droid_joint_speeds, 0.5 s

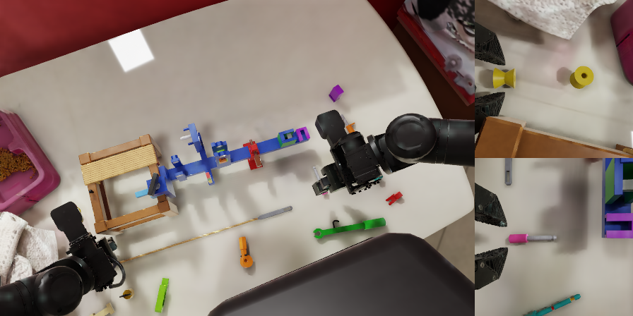R joints -35 -63 76 -114 -124 31 -62, 228 -234 69, -3 0 -100, 1 -100 0, 29. L joints -81 60 -145 -114 123 -15 55, 273 369 34, 20 31 -93, 24 -93 -26, 38. Camera 168 29 942, 23 -8 -97, -33 -94 0

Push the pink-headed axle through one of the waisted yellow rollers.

[0.00, 0.00, 0.00, 0.00, 0.00, 0.00, 0.00, 0.69, 0.05, -0.03, 0.01, 0.08, 0.01, -0.01, -0.07, 1.00]
